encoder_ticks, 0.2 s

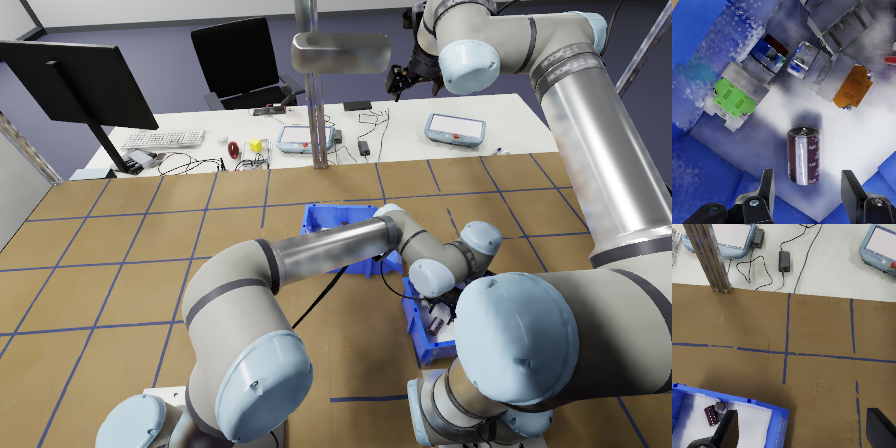R joints 90 -92 73 -101 -90 -6, 579 -243 547, 50 0 -87, 9 -99 5, 88. L joints -150 -128 -72 -76 89 -15, 233 -308 107, -6 6 -100, -70 -71 0, 48. Camera -125 -33 915, 66 -1 -75, -5 -100 -3
3073,997,2880,896,1021,1985,88,337,592,1230,1187,3056,1877,48

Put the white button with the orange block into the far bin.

3073,997,2880,896,1021,1985,88,335,592,1233,1187,3059,1853,49
